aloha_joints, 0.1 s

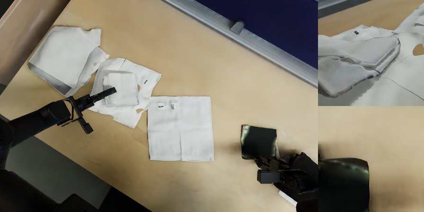R joints -41 -60 65 -90 16 -5 58, 431 -265 20, 6 24 -97, 86 49 17, 9. L joints -33 87 -94 -84 -35 -4 44, 345 474 57, 79 -40 -46, -29 41 -87, 47. Camera 296 193 1015, 11 6 -99, 52 -86 0
[-0.571, 1.524, -1.632, -1.468, -0.610, -0.065, 0.770, 0.44, -0.724, -1.048, 1.133, -1.568, 0.285, -0.093, 1.019, 0.08]

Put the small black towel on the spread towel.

[-0.555, 1.555, -1.647, -1.480, -0.612, -0.063, 0.807, 0.45, -0.737, -1.067, 1.100, -1.576, 0.184, -0.090, 1.056, 0.00]
